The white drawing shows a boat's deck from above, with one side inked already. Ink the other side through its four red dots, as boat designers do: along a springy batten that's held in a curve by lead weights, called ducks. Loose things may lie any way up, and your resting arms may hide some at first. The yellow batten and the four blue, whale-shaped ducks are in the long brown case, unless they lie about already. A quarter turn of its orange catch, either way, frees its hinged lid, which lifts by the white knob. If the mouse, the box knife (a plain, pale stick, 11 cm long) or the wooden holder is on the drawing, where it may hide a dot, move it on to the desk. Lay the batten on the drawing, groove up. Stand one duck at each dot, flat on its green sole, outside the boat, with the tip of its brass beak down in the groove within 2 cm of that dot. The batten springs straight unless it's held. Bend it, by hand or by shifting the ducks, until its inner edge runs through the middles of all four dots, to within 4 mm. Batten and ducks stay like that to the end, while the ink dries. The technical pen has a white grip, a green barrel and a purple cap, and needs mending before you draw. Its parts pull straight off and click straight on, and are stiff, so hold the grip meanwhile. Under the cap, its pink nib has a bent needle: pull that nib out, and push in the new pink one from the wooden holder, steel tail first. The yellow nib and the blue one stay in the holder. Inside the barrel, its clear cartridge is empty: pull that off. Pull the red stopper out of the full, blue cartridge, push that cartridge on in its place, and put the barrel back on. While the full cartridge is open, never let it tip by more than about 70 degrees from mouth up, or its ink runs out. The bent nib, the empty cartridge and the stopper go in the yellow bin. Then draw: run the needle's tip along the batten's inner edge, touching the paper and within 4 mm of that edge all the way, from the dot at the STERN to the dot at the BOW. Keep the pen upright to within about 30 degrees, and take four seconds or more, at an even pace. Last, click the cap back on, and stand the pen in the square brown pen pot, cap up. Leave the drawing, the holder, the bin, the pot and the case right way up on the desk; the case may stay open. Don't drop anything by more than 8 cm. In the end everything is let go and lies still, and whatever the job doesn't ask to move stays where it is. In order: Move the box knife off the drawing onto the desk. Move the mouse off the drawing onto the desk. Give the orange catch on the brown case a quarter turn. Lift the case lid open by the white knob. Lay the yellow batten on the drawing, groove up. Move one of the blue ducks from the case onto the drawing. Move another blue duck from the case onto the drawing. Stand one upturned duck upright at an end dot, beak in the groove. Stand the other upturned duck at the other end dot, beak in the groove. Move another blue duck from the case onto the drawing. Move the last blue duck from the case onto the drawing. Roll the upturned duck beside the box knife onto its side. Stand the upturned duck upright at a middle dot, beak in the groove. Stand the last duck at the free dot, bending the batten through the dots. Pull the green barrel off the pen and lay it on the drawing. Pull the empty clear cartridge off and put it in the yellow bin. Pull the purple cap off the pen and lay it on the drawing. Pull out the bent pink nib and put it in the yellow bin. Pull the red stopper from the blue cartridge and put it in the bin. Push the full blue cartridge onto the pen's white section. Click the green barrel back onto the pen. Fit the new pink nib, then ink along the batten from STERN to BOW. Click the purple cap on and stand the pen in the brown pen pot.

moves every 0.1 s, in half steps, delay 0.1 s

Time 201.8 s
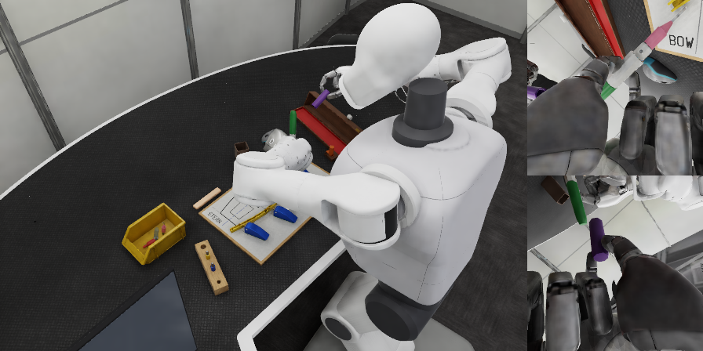C547 R554712550429551451560508421018e661663518 L526751531548567557414522546017e496681420

hold
hold
R491496491502500500490 L495488505
R481490482504502501490 L489478510
R459478467506502503490 L480464513501498494490
R441470451509502505490 L471456512502496486490
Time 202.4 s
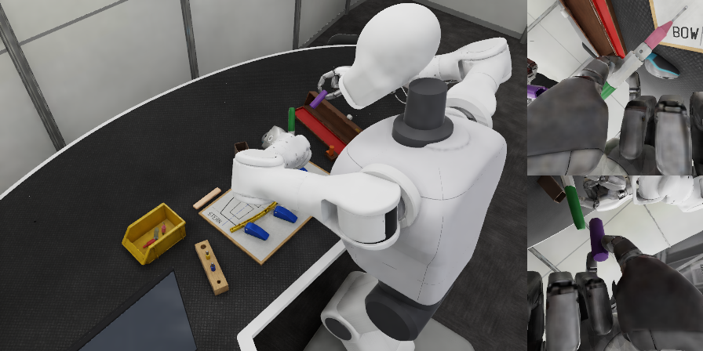C547 R551710547429552453560510420018e661663518 L524747533548566557414523545017e495680419

R430462441511502507490 L471464498505488459490e478500469
R423458436511504507490 L474476483507482434490e475528449
R434470446509504507490 L471480476509480430490
R448484459507502505490 L470482474511480428490
R464500473 L471482476510480426490
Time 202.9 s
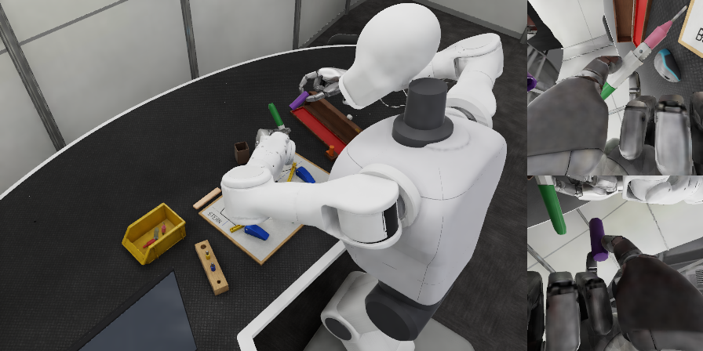C547 R533701532424551460556520420018e656662521 L517739530565533569430561537017e490685408

R478512485 L470482474508478426490
R489510495 L472480473509478428490
L470480474511478428490
L470480474509466432490
L470480474506456437490
